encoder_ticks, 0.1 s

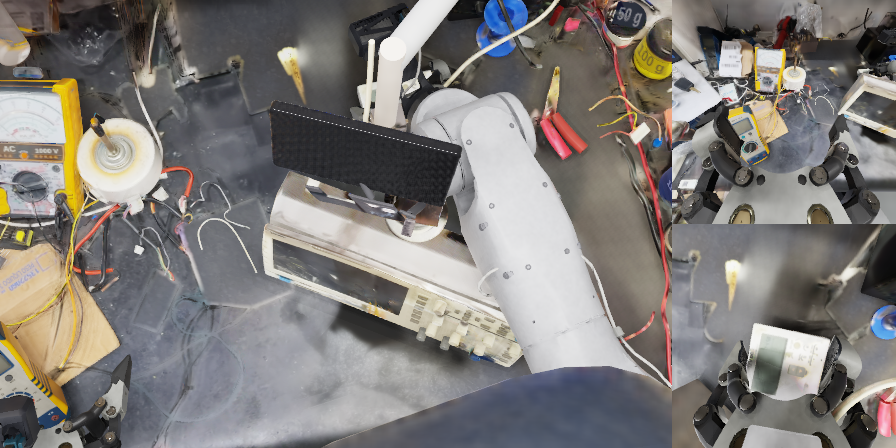R joints -59 -91 85 -71 -90 -1 56, 584 -179 37, 61 8 -79, 12 -99 0, 106. L joints 127 -66 -89 -135 72 8 -12, 353 238 208, 95 -16 -28, -16 -99 1, 121. Camera 185 20 1013, 26 -8 -96, -30 -96 0
1381,1012,3015,1237,1022,2037,2681,106,3495,1299,1036,511,2864,2136,1914,121

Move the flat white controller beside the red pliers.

1297,1050,3045,1110,1044,2012,2729,64,3495,1299,1036,511,2864,2136,1914,121
